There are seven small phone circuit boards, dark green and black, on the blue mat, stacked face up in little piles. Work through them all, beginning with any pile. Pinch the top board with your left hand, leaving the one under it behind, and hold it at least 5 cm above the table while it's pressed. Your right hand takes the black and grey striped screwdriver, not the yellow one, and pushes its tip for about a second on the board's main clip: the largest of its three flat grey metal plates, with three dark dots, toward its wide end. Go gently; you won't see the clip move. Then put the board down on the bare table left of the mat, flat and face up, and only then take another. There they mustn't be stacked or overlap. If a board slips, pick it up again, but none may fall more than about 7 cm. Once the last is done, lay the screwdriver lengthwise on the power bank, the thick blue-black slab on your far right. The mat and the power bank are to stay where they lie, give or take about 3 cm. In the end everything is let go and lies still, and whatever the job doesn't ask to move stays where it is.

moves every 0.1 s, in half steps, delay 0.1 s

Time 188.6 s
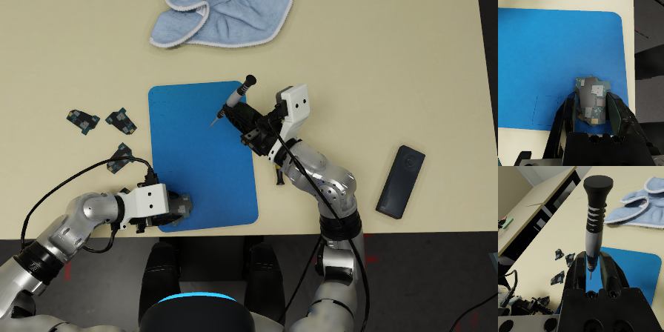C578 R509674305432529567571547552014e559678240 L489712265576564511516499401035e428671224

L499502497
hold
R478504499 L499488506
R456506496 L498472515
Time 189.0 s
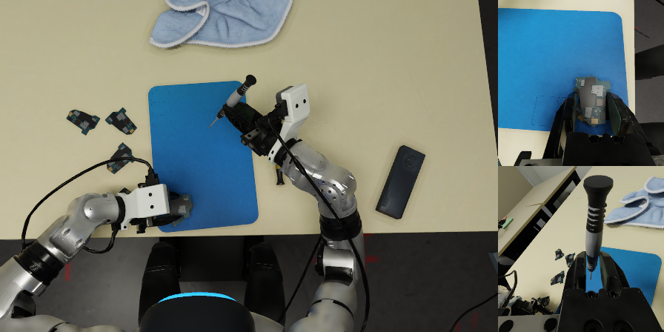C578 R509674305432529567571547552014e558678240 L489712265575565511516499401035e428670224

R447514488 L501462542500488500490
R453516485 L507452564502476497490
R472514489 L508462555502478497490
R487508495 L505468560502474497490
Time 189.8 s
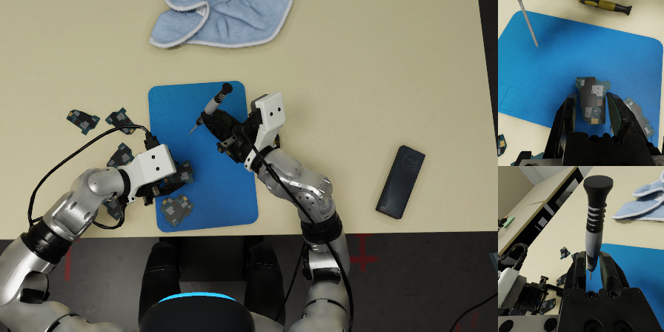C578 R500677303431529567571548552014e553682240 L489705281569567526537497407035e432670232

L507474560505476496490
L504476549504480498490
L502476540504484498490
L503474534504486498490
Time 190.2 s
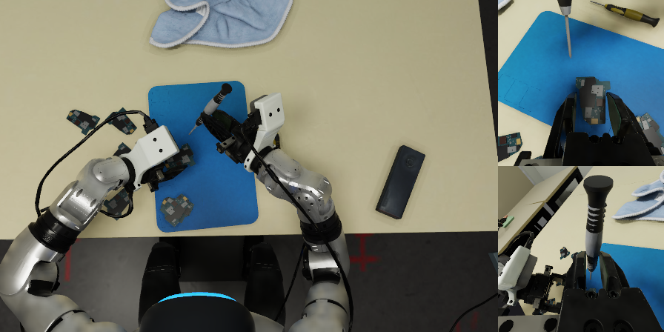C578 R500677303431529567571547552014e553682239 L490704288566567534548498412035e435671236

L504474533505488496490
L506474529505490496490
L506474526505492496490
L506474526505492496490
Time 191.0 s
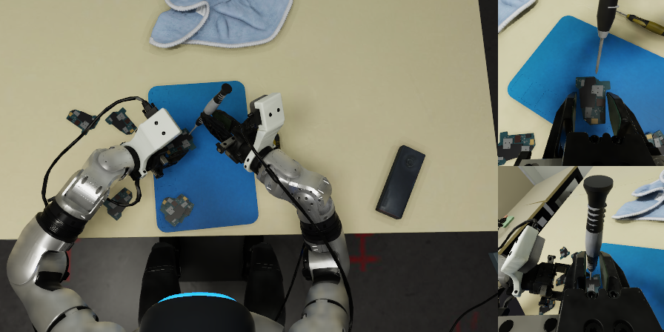C578 R500677303431529567571547552014e553682239 L490702295560568541558498419035e438671240

L506478510506500494490
L507480508505500496490
L507478508507500495490
L507480508506500497490
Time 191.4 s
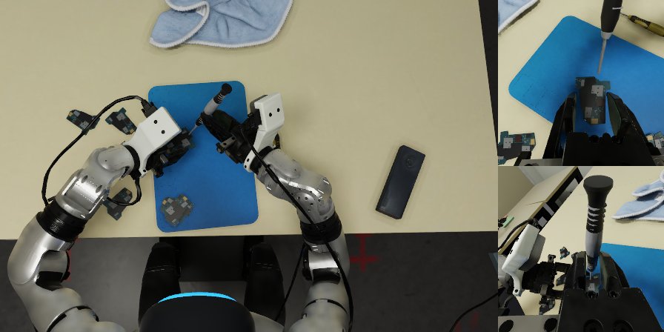C578 R500677303431529567571547552014e553682239 L489702296560568542559498419035e438671240

L508482507505502496490
L504488505
L503494502
hold
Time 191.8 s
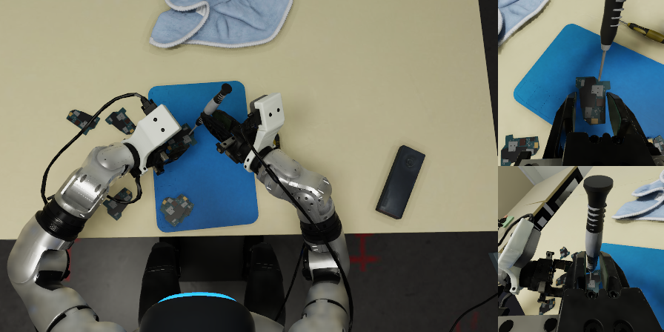C578 R500677303431529567571547552014e553682239 L490700297561566543559499419035e439671240

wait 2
R499508497
R496514495
R495516493
R496510495
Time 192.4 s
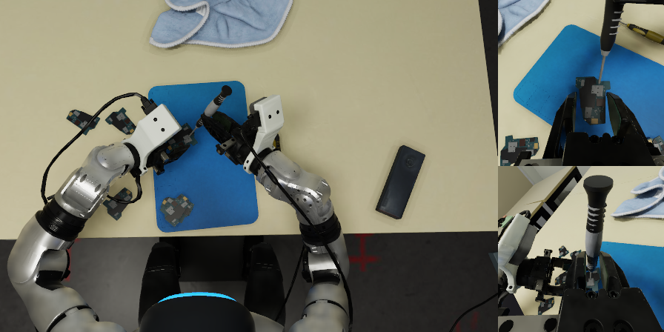C578 R500679302432529567571547552014e553682239 L490700297561566543559499419035e439671240

R498510496
R498512499
R498514499
R498512499
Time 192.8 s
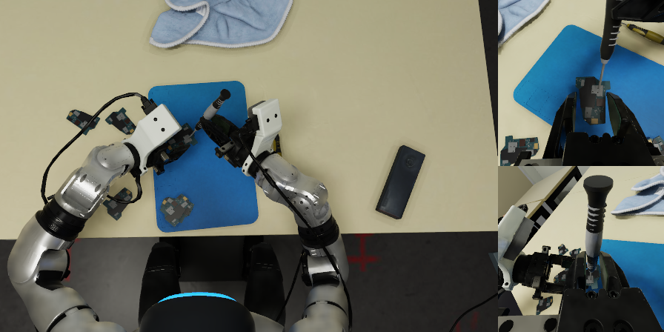C578 R500681301432529567571547552014e553683237 L490700297561566543559498419035e439670240

R500510500
R500510500
R500510500
R500508500
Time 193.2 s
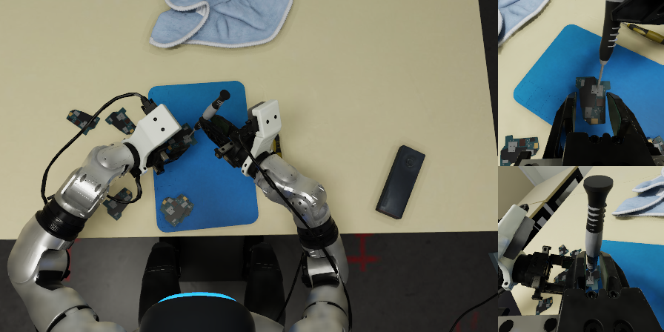C578 R499681302431527567570547553014e553684237 L490700297561566543559498419035e439670240

R503508499
R503510499
R501508498
R500508500
R502506501
R500506500
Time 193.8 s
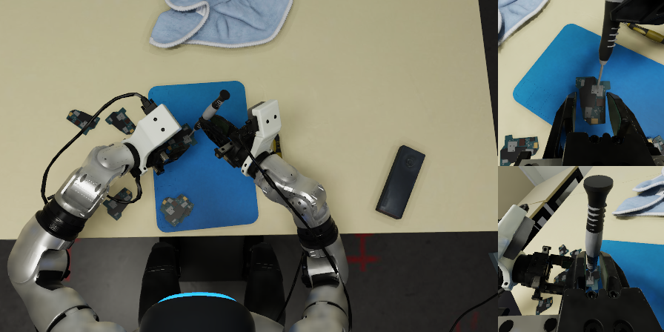C578 R499681302431527567570548553014e553684237 L490700297561566543559498419035e439671240

R501504498
hold
R505482503
R510462506
R530456515 L474498497502494501490
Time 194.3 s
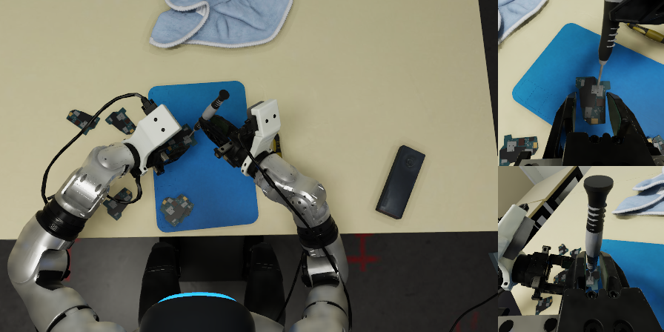C578 R500681302432529567571547552014e554683237 L490700297561566543559498419035e438670240

R547454522 L446502494499486502490
R544460520505500507490 L424506488499480502490
R532466512504498509490 L419506488500478500490
R522468506506498510490 L419504488500480500490
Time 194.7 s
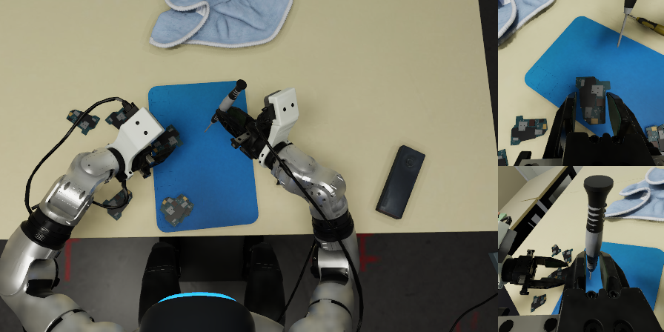C578 R507678305433532567573546551014e557679240 L482700296558566548564499424035e434670235

R514472503505498507490 L418504490500480500490
R505474503505498507490 L416506489500478500490
R501478503505498507490 L415510488498478499490
R498476503505500507490 L415510491500478500490
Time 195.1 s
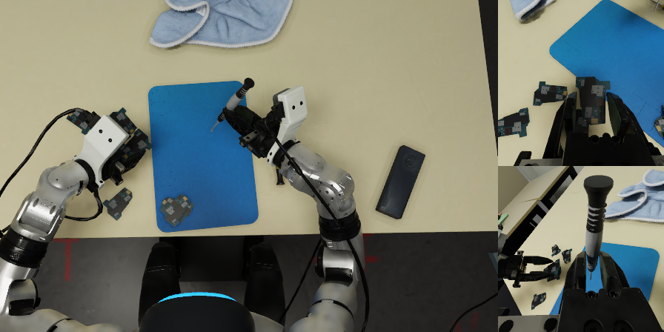C578 R510677305432532566572546551014e559678240 L467701294551566555574499432035e428668227

R498476503505500507490 L413512491500478500490
R500476504506500506490 L411516490500478500490
R496478502506500506490 L411522490500478500490
R499484502504500505490 L417526492500478500490
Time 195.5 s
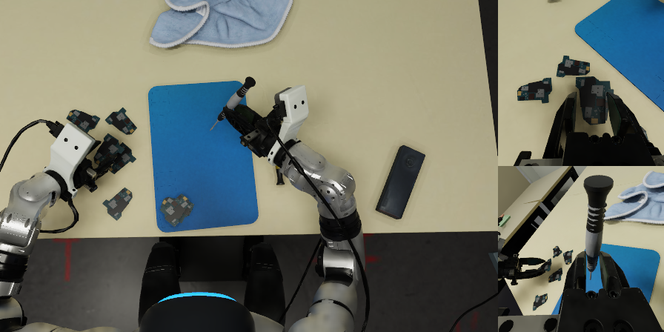C578 R510676305432531567572547551014e559678240 L455703292546566560580499440035e426666220

R499490502 L424526491499480502490
L438522492498482503490
L451526493498488503490
L463530492496494502490
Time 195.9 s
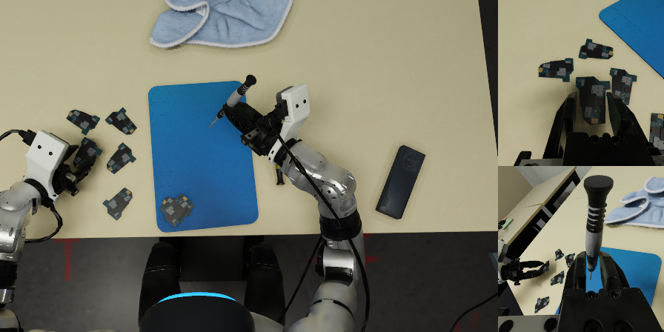C578 R510674305432528567571547552014e559678240 L444707291540564565586498449035e425666216

L467534493495496504490
L472536489494496506490
L476532489494498506490
L481526489495498504490
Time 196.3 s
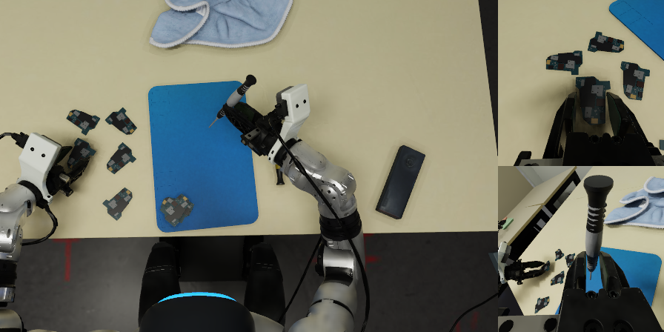C578 R510674305432528567571547552014e559678240 L440710291539564567587498451035e425668216

L484530488494498503490
L487530490494498503490
L488530489493498505490
L488526489493498505490
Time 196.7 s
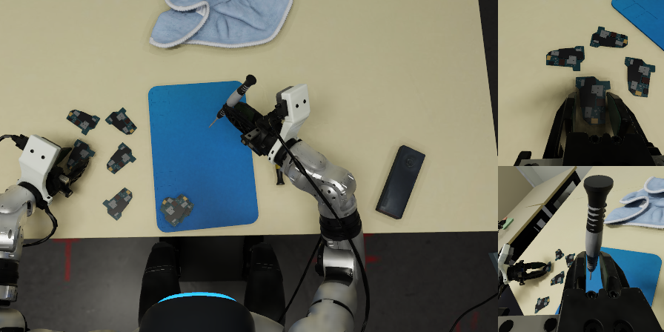C578 R509674305432528567571547552014e559678240 L439712291539563567587498451035e426669216

L488520489495498504490
L488518489494498503490
L489514491495498504490
L488516489494498503490
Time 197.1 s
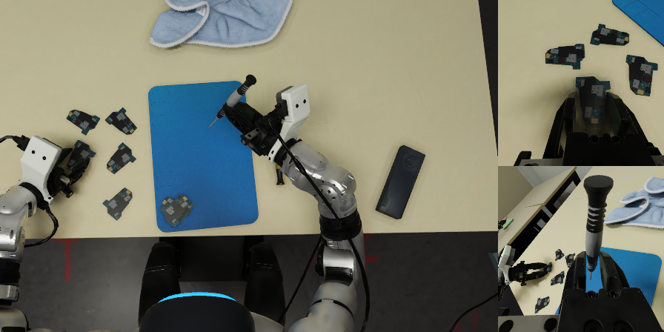C578 R509674305432528567571547552014e559678240 L439713291539563567587499451035e426670216

L490516490494498503490
L490514490494498503490
L492512491494498503490
L493510492
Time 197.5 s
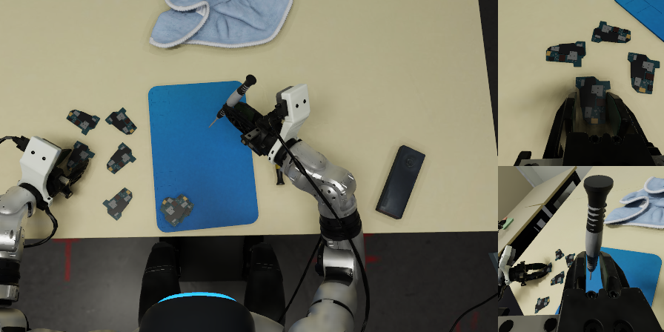C578 R509674305432528567571547552014e559678240 L439714290538564567587499451035e426670216

L496506495
L497502498
L498502499
L499502497
hold
L501502498500500500514
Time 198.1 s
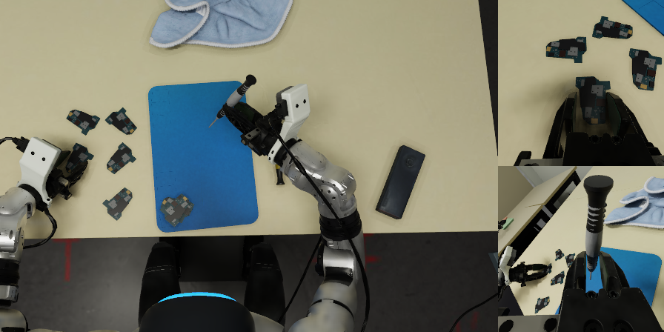C578 R509674305432528567571547552014e559678240 L438715290537565566587499452035e426670216

L500502500500500500513
L500502500500500500509
hold
hold
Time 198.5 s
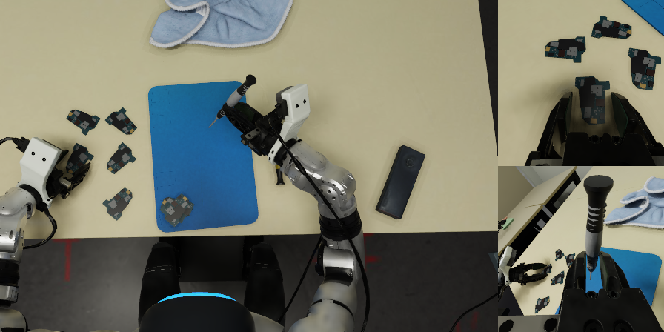C578 R509674305432528567571547552014e559678240 L438715290538565566587499451045e426670216

hold
L500498500
L500496500
L500486500
L500478500
L520460489501502498500
L545444482505506496500
L568444474506510497500
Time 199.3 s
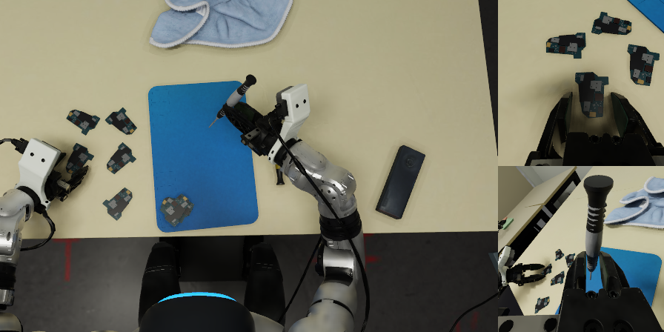C578 R509674305432528567571547552014e559678240 L438714288536568564588499452045e425668215

L580450472507510495500
L581460471507510495500
L582464469507510495507
L582468469507510495507
